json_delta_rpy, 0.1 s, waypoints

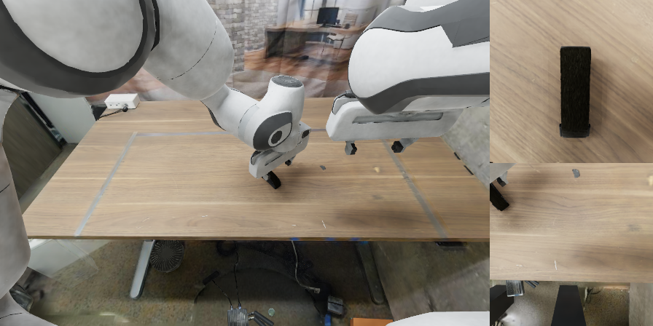R 332 -246 309, 2 -1 -100, 2 -100 2, 78. L 473 -86 96, 0 0 -100, 62 -78 0, 78. Camera 2 -8 621, 69 3 -73, 1 -100 -4

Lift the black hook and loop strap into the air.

{"right": {"grip": 1.00}, "left": {"position": {"x": 3.9, "y": 0.4, "z": -45.4}, "rotation": {"roll": 0.0, "pitch": 0.2, "yaw": 0.0}, "grip": 0.94}}
